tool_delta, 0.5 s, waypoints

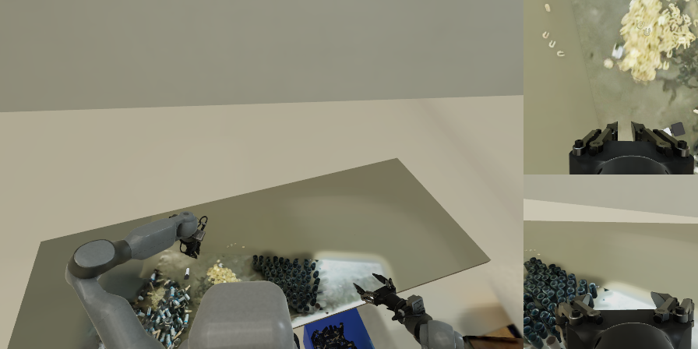R 375 997 351, -34 58 74, 91 1 41, 89. L -327 1176 528, 0 100 -1, -27 -1 -96, 21. Camera 1236, -1 75 67, 100 1 0

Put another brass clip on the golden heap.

L598402523500500501501
